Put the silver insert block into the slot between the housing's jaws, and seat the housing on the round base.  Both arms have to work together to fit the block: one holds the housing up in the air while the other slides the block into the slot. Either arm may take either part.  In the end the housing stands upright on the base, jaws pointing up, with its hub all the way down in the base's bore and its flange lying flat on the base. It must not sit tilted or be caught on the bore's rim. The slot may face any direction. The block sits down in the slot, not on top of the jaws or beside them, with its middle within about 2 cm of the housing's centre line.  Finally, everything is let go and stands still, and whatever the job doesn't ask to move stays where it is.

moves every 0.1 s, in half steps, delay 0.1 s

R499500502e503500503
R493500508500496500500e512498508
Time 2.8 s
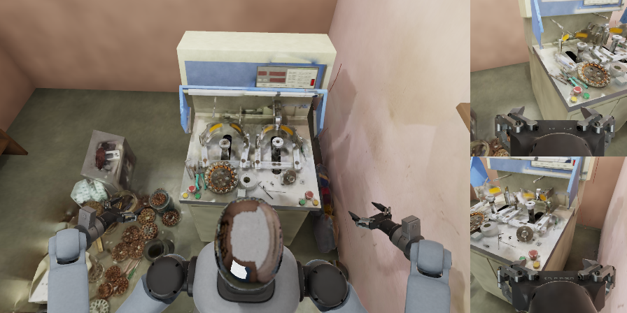C556 R618748352471557577593499536103e612722210 L397750359530560574593500462104e396721216

R485498520500492500500e525494519
R478498531500488500500e537492529
R471498539498486499500e546488540
R462500547497484501500e553484551
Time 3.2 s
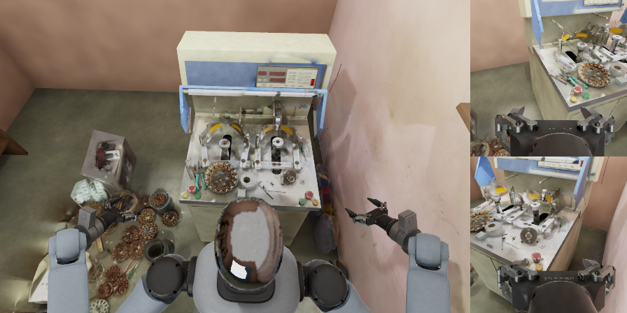C556 R614748356466557575591499542103e617720214 L397750359530560574593500462104e396721216

R454500552497480501500e560480561
R446500556496476499500e565476573
R439500560495474496500e565472584
R432502562495474496500e564466594
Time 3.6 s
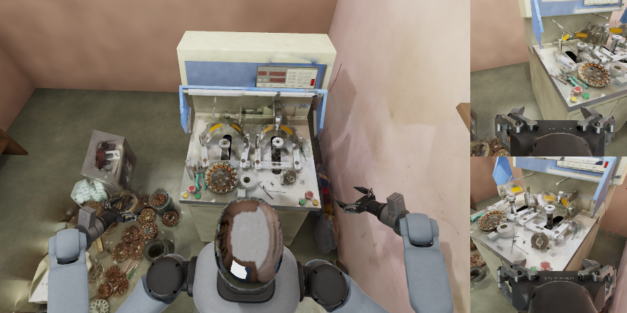C556 R603748367455559567583500556103e629716227 L397750359530560574593500462104e396721216

R423506561492472498500e559462603
R416508559491470495500e556456615
R410510557492470493500e547450622
R406514552490470491500e534446629
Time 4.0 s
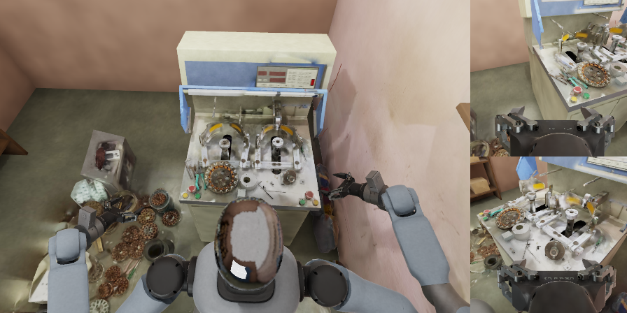C556 R586749379444564553569501572103e641707250 L397750359530560574593500462104e396721216

R401520546489468488500e523442636
R398522543490468486500e511438642
R398526536490470486500e496436642
R400528531490470484500e480430641
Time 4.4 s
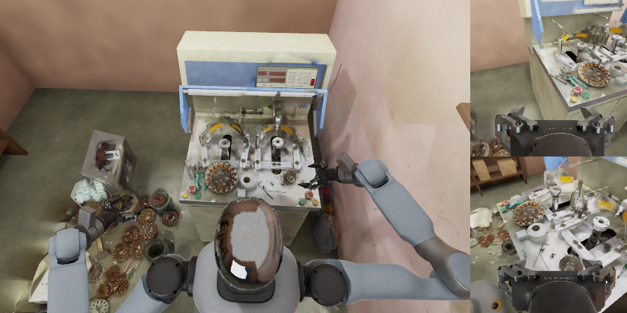C556 R565753388440572534551502586103e645695278 L397750359530560574593500462104e396721216

R403530526492470480500e465430640
R403534519490472478500e450432635
R407538514490474478500e437434629
R413540510493474477500e425436621
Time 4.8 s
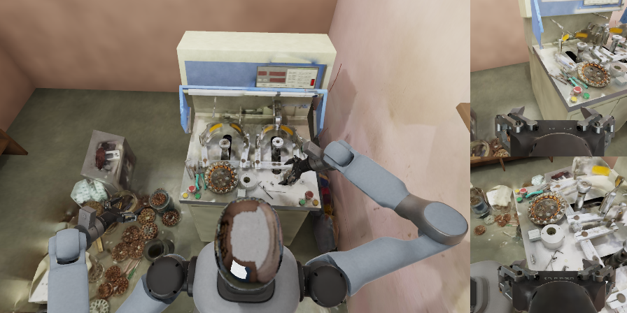C556 R543760392445582516532503595103e637681307 L397750359530560574593500462104e396721216

R418542505495474475500e414438609
R423540503497476476500e405442598
R431540499497478476500e400446588
R438540497497478476500e396452576
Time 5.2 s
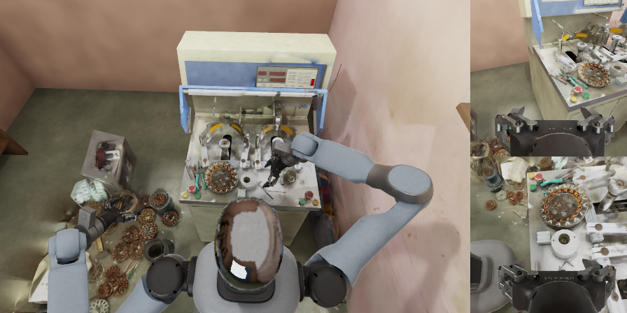C556 R526768392458591503514503599103e619668329 L397750359530560574593500462104e396721216

R444538499499480477500e395458565
R450536499501482477500e396464555
R456534499502482480500e400470543
R461532498504484482500e407474533
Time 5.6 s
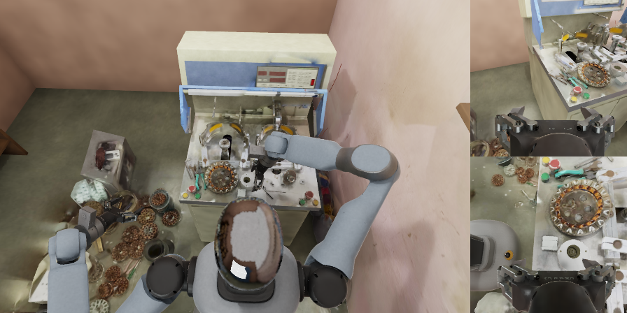C556 R514777390473596497499503600103e597660342 L397750359530560574593500462104e396721216

R467528498504486482500e414480525
R473522498503488484500e422484519
R479518500502492486500e435488513
R485516501504494489500e449492509
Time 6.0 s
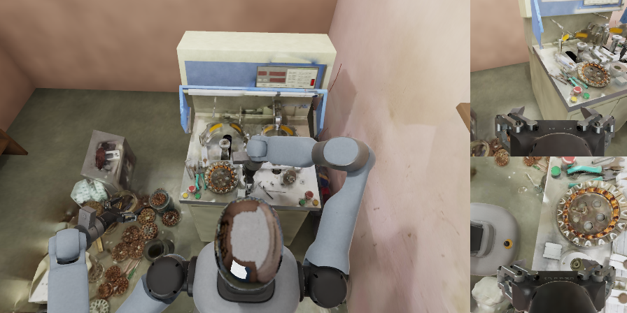C556 R507782388485599497490502599103e581656348 L397750359530560574593500462104e396721216

R489510503502494492500e463494505
R495506503e479496501
R501502504e494498500
hold
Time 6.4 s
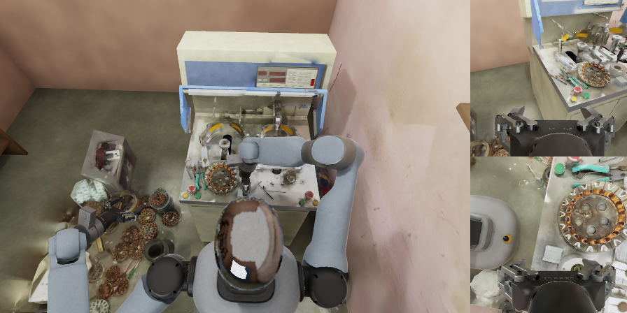C556 R505785388489599497486501599103e573655349 L397750359530560574593500462104e396721216

hold
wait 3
R499502502500500500460 L506498506508508509500
R497506501500500500460 L513498511518516516500
R496508499500500500466 L519498512519520519500e502482492
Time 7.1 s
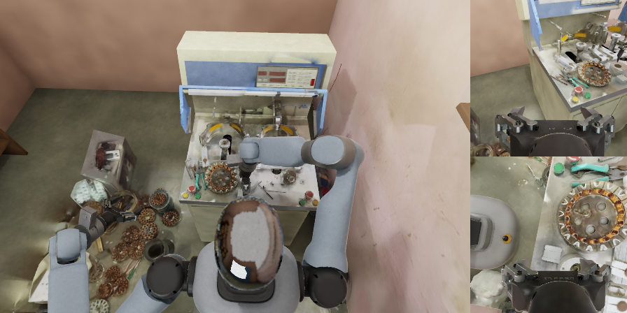C556 R505785389489599498487501599085e573655349 L398750360530558575591507459104e397721216

R495512496500498500485 L519498512519518519500e499482496
R495512496 L519502512517518520500
R495512496 L520500511517518520500
R497512497 L519498512519516521500
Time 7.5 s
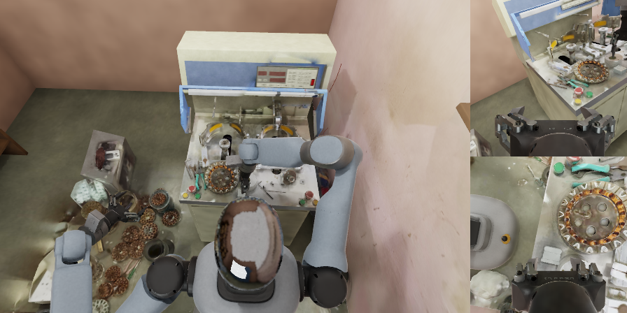C556 R504786388489599498486500599061e573656350 L401750362532552579582526449104e397720216

R496512499 L521498513519516521500
R497512497 L519498512518516523500
R497512497 L517496514518516523500
R497512497 L518496514518516523500
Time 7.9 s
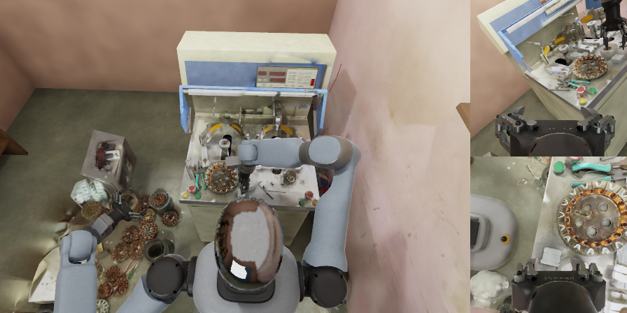C556 R504788389489599498486500599061e572658351 L405749365533547582570546445104e397721216

R497512497 L518496514518516523500
R497512497 L523496514516516522500
R497512497 L520496515516514522500
R497512497 L520496515518514523500
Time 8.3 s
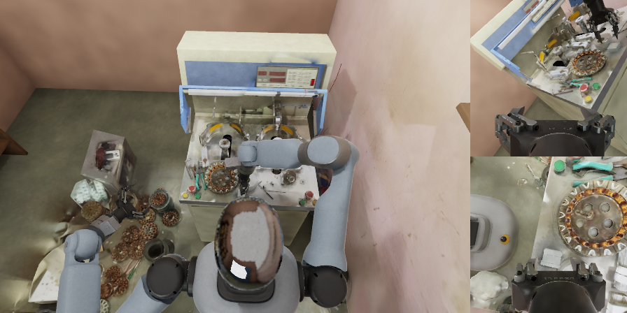C556 R503790388489599498486500599061e572659351 L408749368535543584554564445104e397723217

R499512497 L521496513518516523500
R499512497 L521496513517516524500
R499512497 L518496514517514524500
R497512497 L521496513515514524500
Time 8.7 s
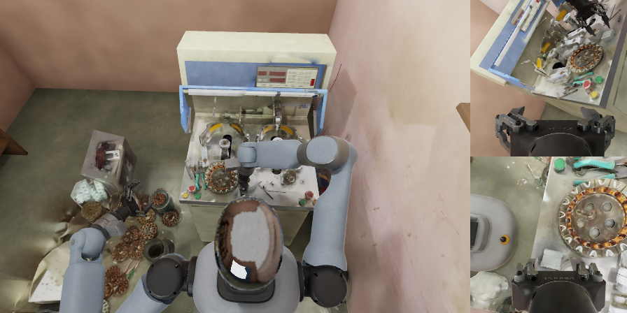C556 R503792388489599498486500599061e571660352 L411748370536538585535579450104e396726218

R499512497 L521496513515514524500
R499512497 L522494516517514524500
R499512497 L522496516517514524500
R497512497 L523494514515514524500
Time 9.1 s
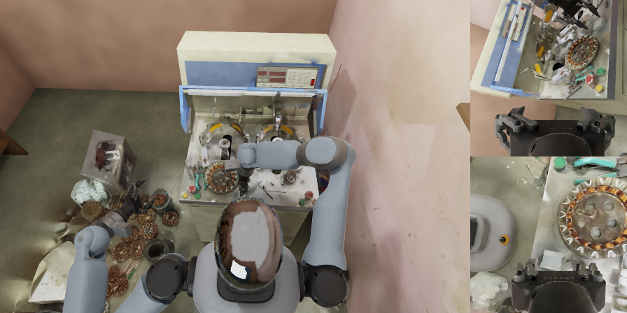C556 R503794388489599498486500599061e571661353 L415748373537535586514589457104e395728220

R499512497 L521494513515512524500
R499512497 L521494513517512524500
R499512497 L521496513517514524500
R497512497 L521496513515514526500
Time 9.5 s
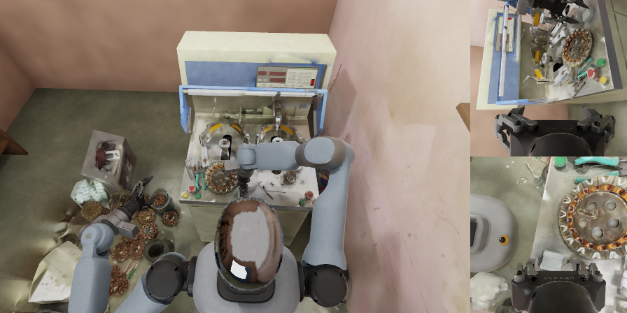C556 R503796388489599498486500599061e570663353 L419747376539532586490595470104e395732223

R499512497 L518496514515512526500
R499512497 L521494513517512526500
R499512497 L521494513515512524500e487492508
R499512497 L521494513515512524500e480480508
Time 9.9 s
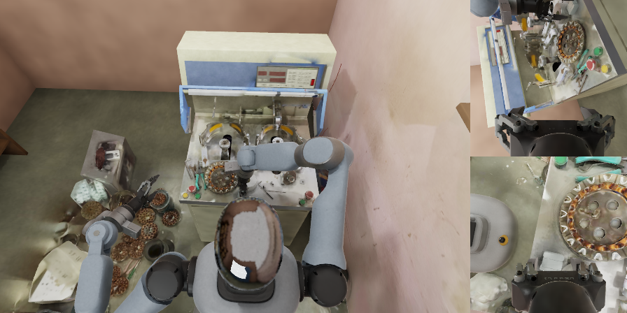C556 R502798388489599498486500599061e570664354 L422746379540529587470594482104e394735226

R498512499 L522500511515512526500
R498512499 L522500511515512526500
R499512497 L523496514515512526500e479482512
R499512497 L521494513515512526500e473468512
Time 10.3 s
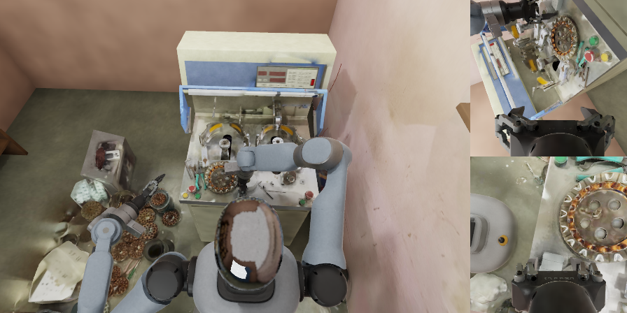C556 R502799388489599498486500599061e570665355 L424747382541528587453588494104e392734227

R497514497 L520500511514512528500
R499510497500498500460 L519498512515512526500
R499504497500498500460 L521496513515512526500e478476516
R499502497500498500460 L512496508508506515500e480468508
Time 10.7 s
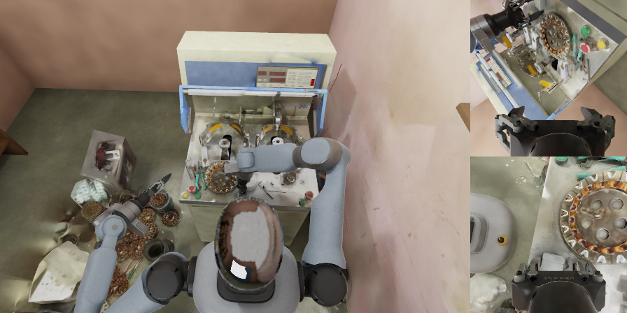C556 R502801388489599498485500599048e569666355 L428746384543527586436576508104e388730230

R499502497498500499460 L511500504506506513500
R499502496498500499460e506508502 L510498507509506518500
R499502496500500500460e508508502 L513498506508506515500
R499502496 L511496504506504508500e489482507
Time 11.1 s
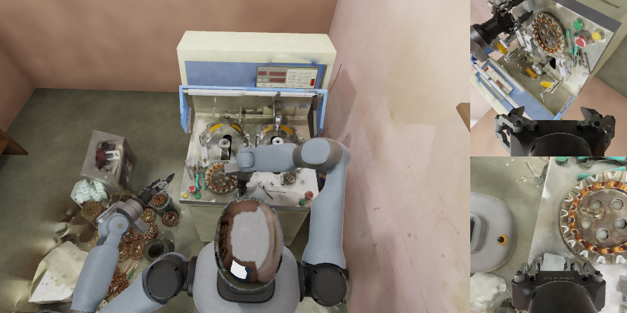C556 R502801389489599498485500599045e570667355 L430746386543527586427567516104e384726232

R499502496 L509498505506504508500e487480506
R499502496 L509500505505506512500
R499502496 L509498505506506513500
R499502496 L508498507508504513500
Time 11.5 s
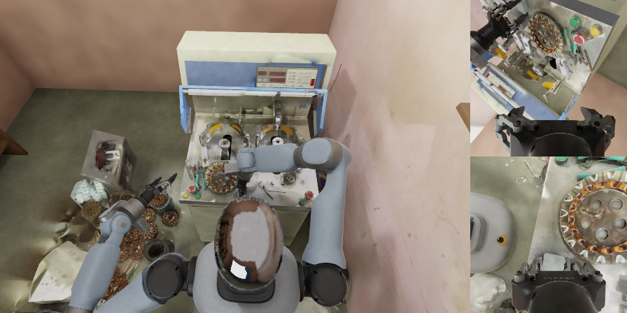C556 R502801389489599498485500599045e570667355 L431746387544527586424561520104e383724234

R499502496 L507500504506504508500
L508500501
hold
hold
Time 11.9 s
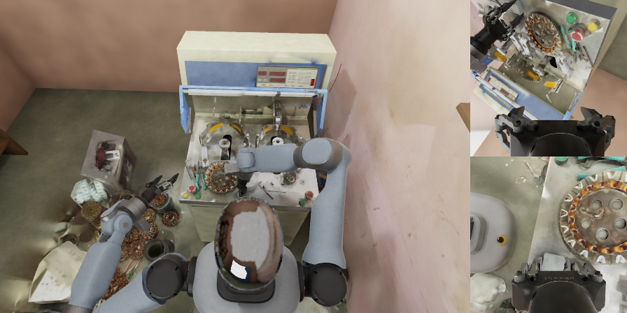C556 R502801389489599498485500599045e570667355 L432746387545526585421557524104e382723235

hold
R501500492498506499490
R499500483500510500490
R499500479500512500490
R499500477498514499490
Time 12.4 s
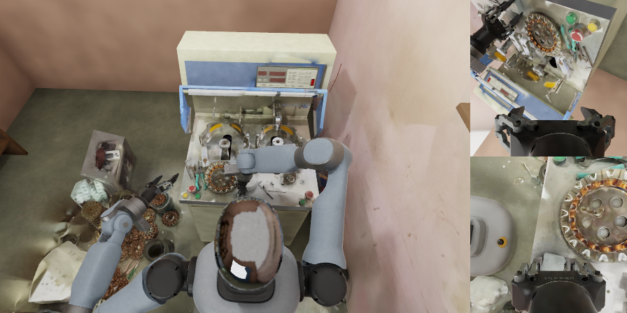C556 R502801387489599499490500600045e571667355 L432746387545526585421557524104e382723235

R500500481500514500490
R500500481500512500490e492480493
R499498479500512500490e483474493
R504498482501512498490
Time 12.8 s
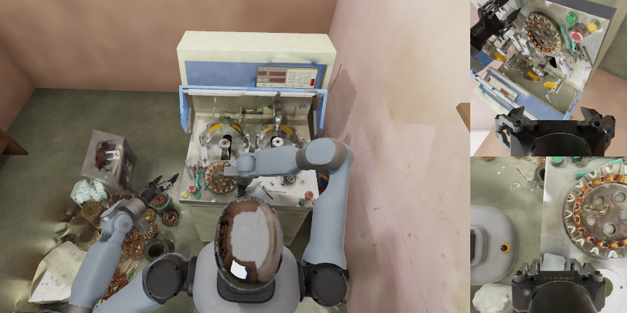C556 R501801383488599500501500600045e572666355 L432746387545526585421557524104e382723235

R505498491500508500490
R503498499500502500514e489486496
R499498502500500500513e484486497
R501498504503500499511
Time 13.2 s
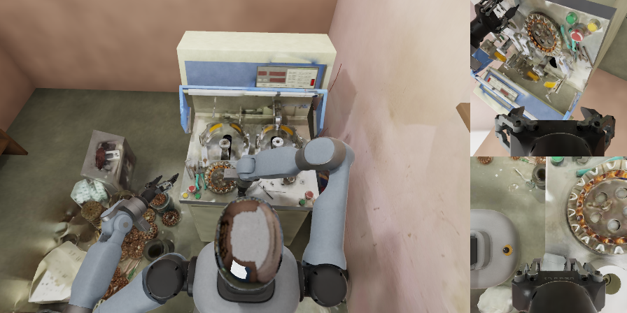C556 R501801380489599500505501600050e571664354 L432746387545526585421557524104e382723235

R502496507
R503496505
R502496507
R502496507
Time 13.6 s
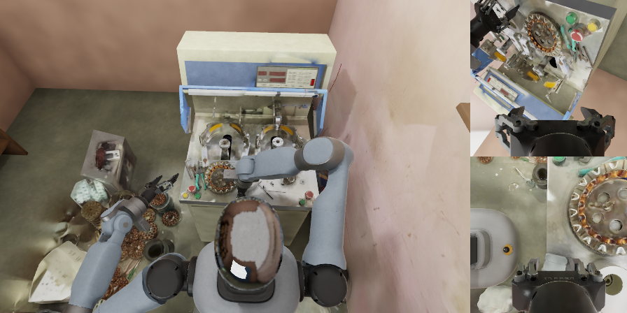C556 R501802380489599500505500600057e571664354 L432746387545526585421557524104e382723235

R504496506501510511500
R507496504501518521500
R508498502502512513500
R505498497502510513500e523490488
R504496501504516520500e538492485
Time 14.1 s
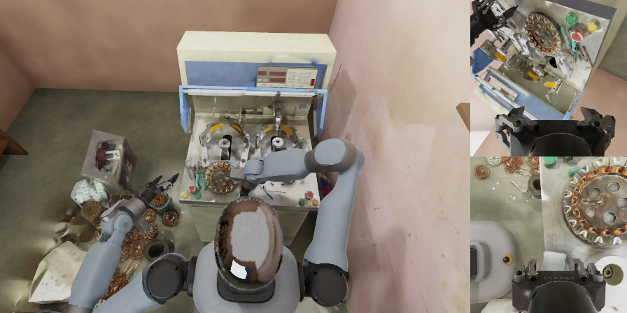C556 R502801380479598502514501599057e579665352 L432746387545526585421557524104e382723235

R515498505504512514500
R509498499504512514500
R506496500504518520500
R507498498501512515500
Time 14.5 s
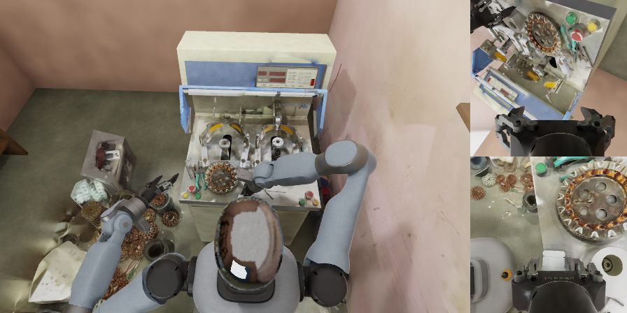C556 R503800381467594508524500597057e587665350 L432746387545526585421557524104e382723235

R504502499e503496497
R499498504e489490501
R502496507
R502496507
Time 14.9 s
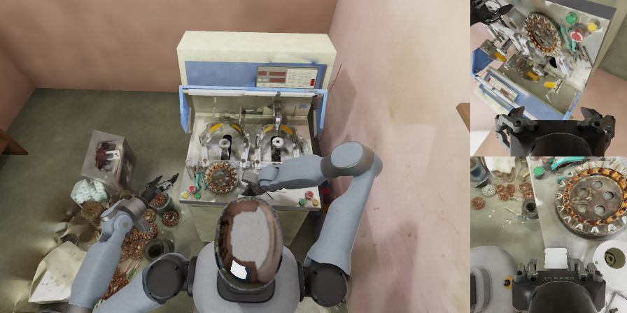C556 R504801380463592509527501596057e590666349 L432746387545526585421557524104e382723235

R502496507
R502496507
R501498504
hold
hold
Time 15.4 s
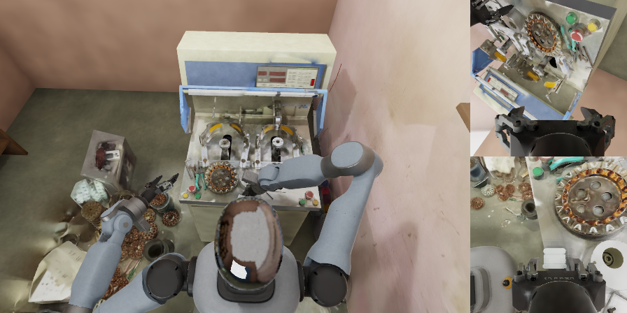C556 R504801380463592510527501596057e590665349 L432746387545526585421557524104e382723235

R499502502
R497506501
R497504501501500498460
R499502502500500500460
R501500503500500500460
R501500503500500500460
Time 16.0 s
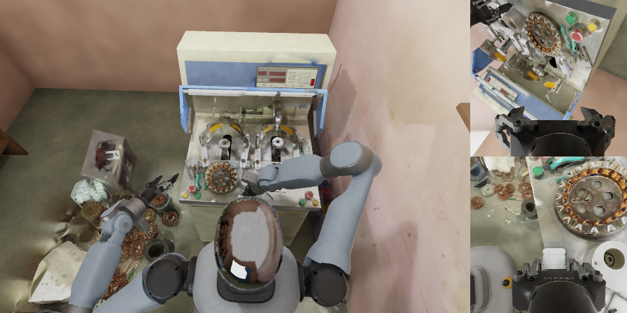C556 R503801380463593510527501596042e590666349 L432746387545526585421557524104e382723235

R499500502500500500460
R499500502500500500460
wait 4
R501488503
R499476502
